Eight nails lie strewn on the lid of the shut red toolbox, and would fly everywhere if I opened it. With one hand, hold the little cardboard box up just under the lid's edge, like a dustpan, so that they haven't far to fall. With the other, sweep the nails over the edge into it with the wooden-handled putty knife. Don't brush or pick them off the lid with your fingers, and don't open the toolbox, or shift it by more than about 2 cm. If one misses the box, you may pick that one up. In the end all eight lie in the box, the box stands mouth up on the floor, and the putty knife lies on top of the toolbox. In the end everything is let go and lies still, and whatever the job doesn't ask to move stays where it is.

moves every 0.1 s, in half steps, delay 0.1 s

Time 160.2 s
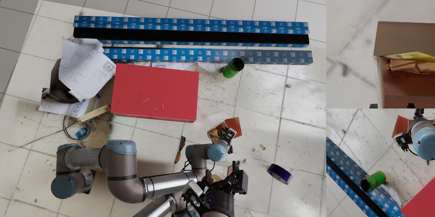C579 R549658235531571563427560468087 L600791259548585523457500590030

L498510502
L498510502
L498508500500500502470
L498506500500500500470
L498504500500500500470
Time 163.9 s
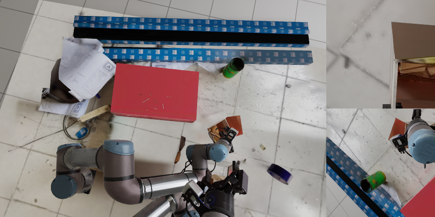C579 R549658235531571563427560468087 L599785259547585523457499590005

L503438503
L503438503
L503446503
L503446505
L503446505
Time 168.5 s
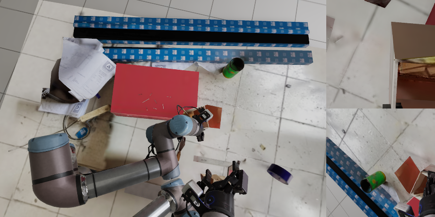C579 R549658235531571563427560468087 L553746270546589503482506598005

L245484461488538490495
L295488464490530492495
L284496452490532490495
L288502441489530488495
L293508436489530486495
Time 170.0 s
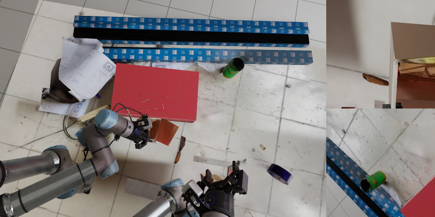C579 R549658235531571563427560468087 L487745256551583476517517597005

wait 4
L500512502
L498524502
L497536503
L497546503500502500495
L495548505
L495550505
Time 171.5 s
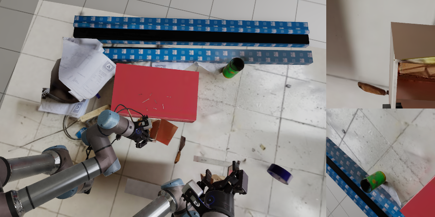C579 R549658235531571563427560468087 L486755257551583476518517597005

L498550502
L498550500
L498548500
L498536500
L498534502
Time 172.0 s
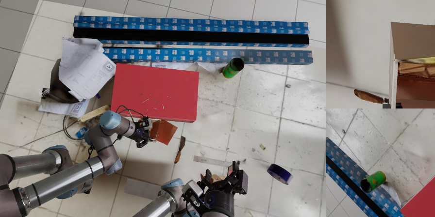C579 R549658235531571563427560468087 L486762257551583476518517597005

L499530504
L499530504
L499530506
L499528506
L499526506
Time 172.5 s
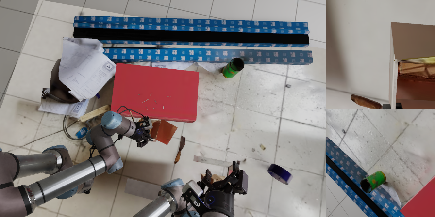C579 R549658235531571563427560468087 L486766258551583476518517597005

L499524504
L499522504
L499522504
L499520504
L498518502
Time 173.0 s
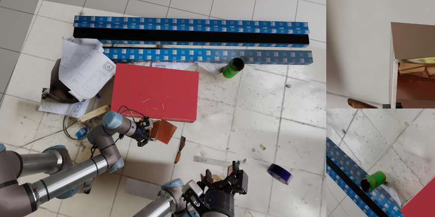C579 R549658235531571563427560468087 L486769258551583476518517597005

L499516504
L499514504
L499512504
L499510504
L499510504
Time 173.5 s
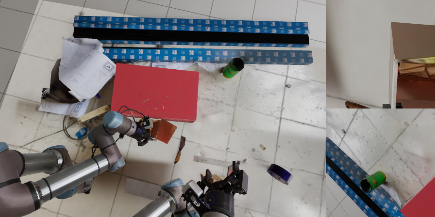C579 R549658235531571563427560468087 L486771259551583476518517597005

L499510504
L499510504
L499510504
L499510504
L499510504
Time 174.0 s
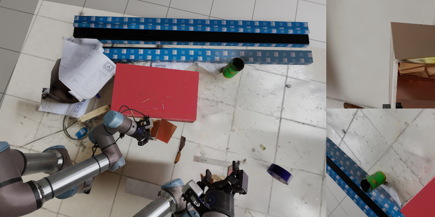C579 R549658235531571563427560468087 L487772259551583476518517597005

L499510504
L498510502
L498510502
L498508502
L498506502
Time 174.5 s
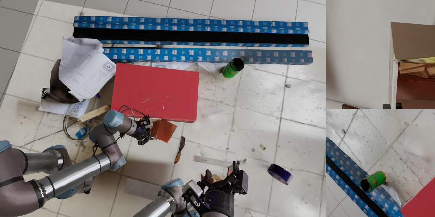C579 R549658235531571563427560468087 L487774260551583476518517597005

L500504502
hold
hold
hold
hold
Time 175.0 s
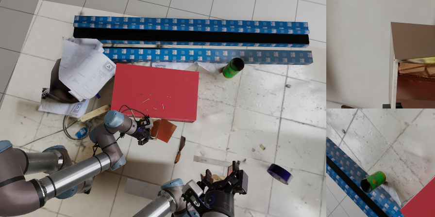C579 R549658235531571563427560468087 L486774260551583476518517597005

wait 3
R502504502498498498500
R510516508495494495500
R520536516490486492500
R531560528485476487500
R539588538480464484500
R544616550472452478500
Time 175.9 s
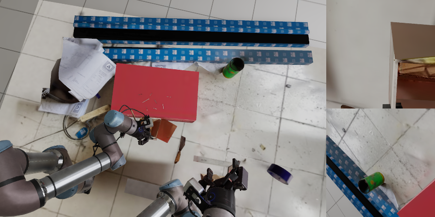C579 R551662237530572562431561462087 L487774260551583476518517597005

R544646560468440474500
R540674567462430470500
R530702571460422466500
R516728572459412462500
R497750568456406461500
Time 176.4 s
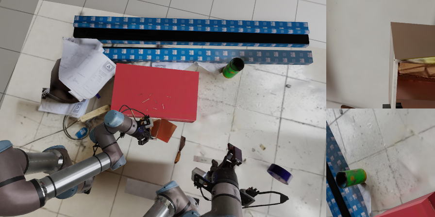C579 R557684246522579558456560433087 L487774260551583476518517597005

R491698549466426469500
R474708541466422469500
R458722530466416467500
R439746522463404463500
R447698512471422470500
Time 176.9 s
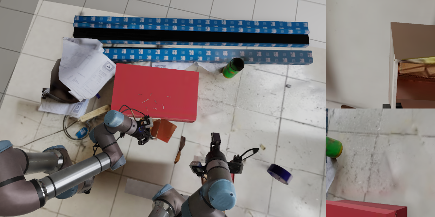C579 R556713253514586550496551414087 L487774260551583476518517597005

R434708498468418468500
R422714483468414468500
R408728465466406467500
R400734447466400467500
R421680450473422473500
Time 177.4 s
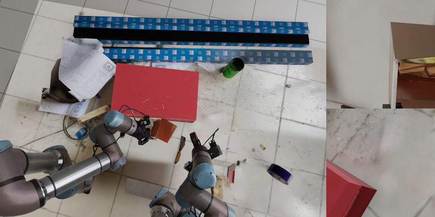C579 R545750253508592538548530417087 L487774260551583476518517597005

R420670438476424475500
R425656429476426477500
R424652419476426477500
R427642414477428479500
R436624416479434480500
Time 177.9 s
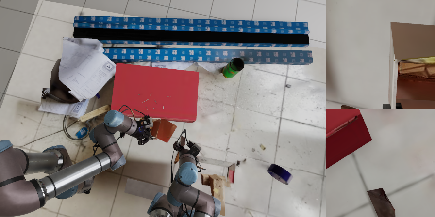C579 R533777244507595529581512442087 L487774260551583476518517597005

R448600425482446484500
R463572443487460489500
R477546462492474492500
R487526478495486495500
R493514487498492498500
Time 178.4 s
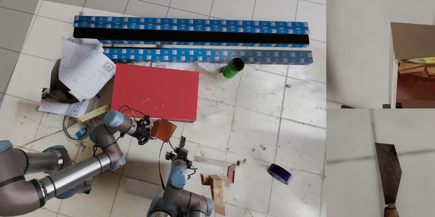C579 R525791234508597523593501464087 L487774260551583476518517597005

R496506493
R499504496
hold
hold
hold
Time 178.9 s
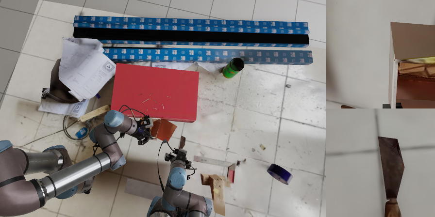C579 R525792233508597522594500467087 L487774260551583476518517597005

hold
hold
R502508498500500500467
R503516495500500500467
R503522493500500500467
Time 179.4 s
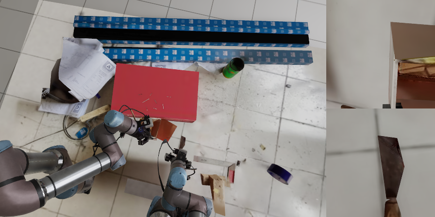C579 R525792233508597522594500467087 L487774260551583476518517597005

R504524491
R504524491500502498483
R504524491
R503518493
R503518495500500500491
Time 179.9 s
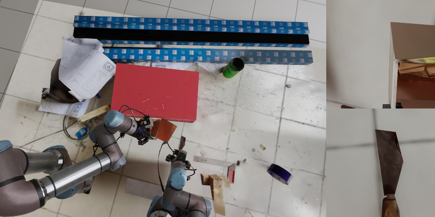C579 R525795232508597522594500467054 L487774260551583476518517597005

R502516498500500500491
R500516500500500500491
R500516500
R500516500
R500514500
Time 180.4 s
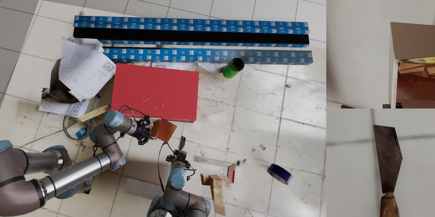C579 R526798231508597522594500467045 L487774260551583476518517597005

R500512500
R500512500
R500510500
R500510500
R500510500
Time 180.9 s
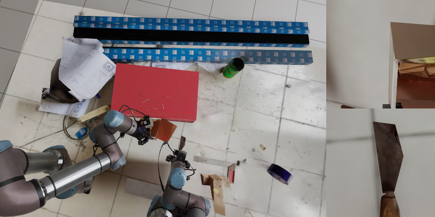C579 R526800231508597522594500467045 L487774260551583476518517597005

R500508502
R500508502
R500508502
R500508500
R500508500
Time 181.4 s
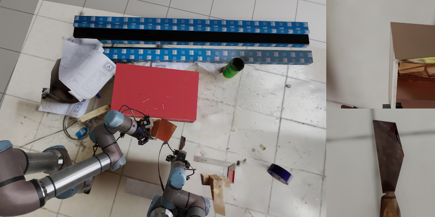C579 R526801231508597522594500467045 L487774260551583476518517597005

R500508500
R500508500
R500508500
R500506500502500500460
R500504500502500500460
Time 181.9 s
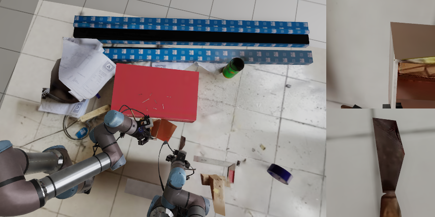C579 R526803231508597522594500467045 L487774260551583476518517597005

R500502500500500500460
hold
R500500502500500500470
R500500502500500500475
R500500500500500500475
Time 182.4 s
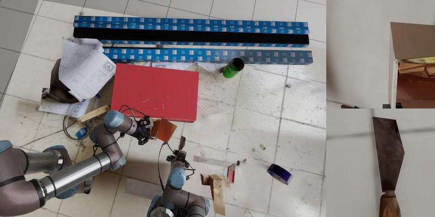C579 R526803231508597522594500466024 L487774260551583476518517597005

R500500500500500500475
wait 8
R500488500500510500490
R502476500500520500490
R502464502500528500490
R503464503502528500490
R505460503502530500490
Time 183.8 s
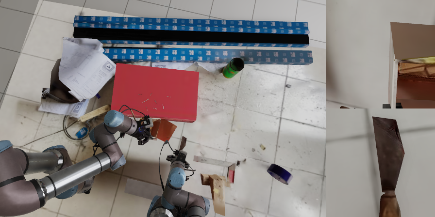C579 R526801231509597521592500460024 L487774260551583476518517597005

R505458503502532500490
R507454503500534498490
R505458503500530498490
R507458503500532498490
R509456504500532500490
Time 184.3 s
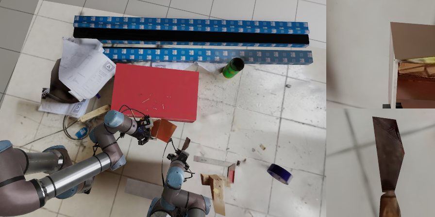C579 R526795231513597520584500446024 L487774260551583476518517597005

R509454504502536500490
R509458504502532500490
R510458506502532500490
R512456506502534500490
R512454508500534500490
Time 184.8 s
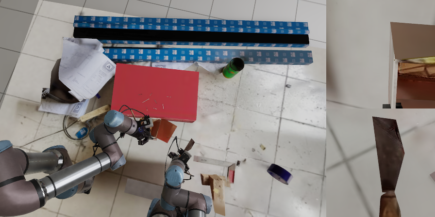C579 R528789231516597517573500432024 L487774260551583476518517597005

R512460506500530500490
R512458508500532500490
R514458507500534498490
R514456509502536498490
R514462507502532498490
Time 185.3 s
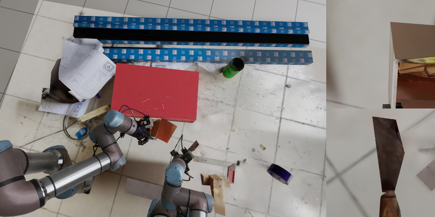C579 R529783232519597514561499421024 L487774260551583476518517597005

R514460509502532500490
R515460511502534500490
R517456513500536500490
R515462511500530500490
R517462513500532500490
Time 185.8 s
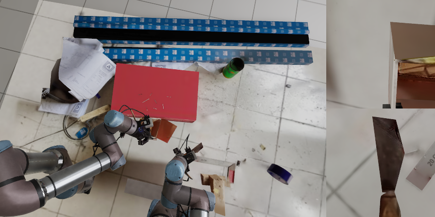C579 R531777233521597510546500411024 L487774260551583476518517597005

R517462513500534500490
R520462514500538500490
R517468513502530500490
R512476510502522500490
R508486506502514498490
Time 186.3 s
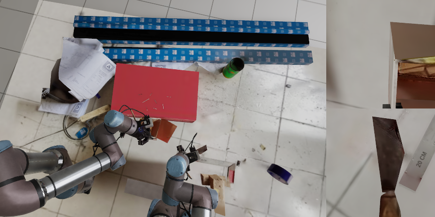C579 R533772235522597507531499405024 L487774260551583476518517597005

R505492505500506498490
R503496503
R501496504
hold
hold
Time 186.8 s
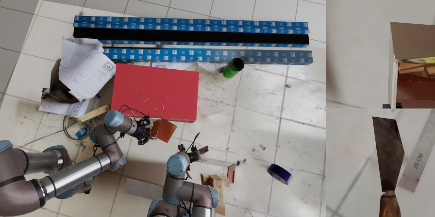C579 R534771235523597505526499403024 L487774260551583476518517597005

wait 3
R500500502502502502490
R501496506502504502490
R502490516504510501490
R502482528505516503490
R503474542507524503490
R504466556509530504490
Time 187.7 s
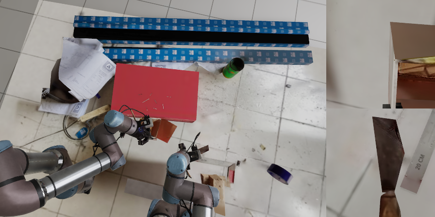C579 R535769237523597506523501403024 L487774260551583476518517597005

R503460569511538504490
R504454581512544506490
R505450593514550507490
R503446606516554507490
R504442616516560509490
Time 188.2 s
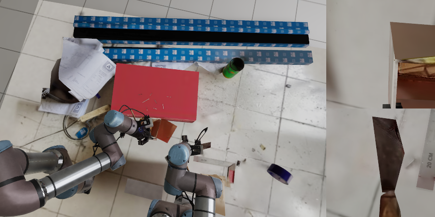C579 R535763248522597507502507400024 L487774260551583476518517597005

R503442624518564508490
R503442633518568508490
R501444641519572510490
R500446648519576510490
R500450654519578512490
